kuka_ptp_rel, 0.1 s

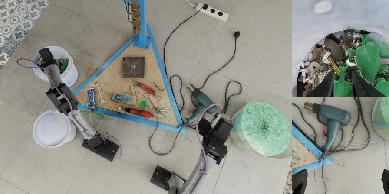R joints -6 80 91 -72 0 0, 317 -261 305, 48 -4 -88, -9 -100 0, 89. L joints 57 136 112 -42 -14 -30, 269 718 72, 2 46 -89, 100 0 2, 21. Camera 77 -31 1291, 23 11 -97, 44 -90 0

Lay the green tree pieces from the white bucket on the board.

R: GRIP(89.6)
L: PTP_REL {A1 0.00, A2 0.07, A3 -0.16, A4 0.26, A5 -0.01, A6 -0.02}
L: GRIP(19.9)
